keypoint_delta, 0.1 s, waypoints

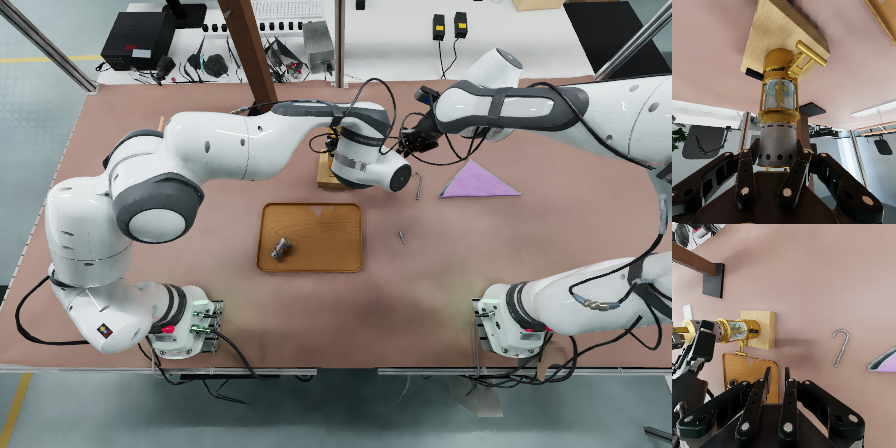R 204 710 505, -40 92 -1, 92 40 1, 23. L -4 707 575, -43 49 76, -87 0 -49, 59. Camera 935, -1 94 35, 100 1 0

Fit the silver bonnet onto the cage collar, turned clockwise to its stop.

R500500500505502500497498500 L497496499538500522469501481
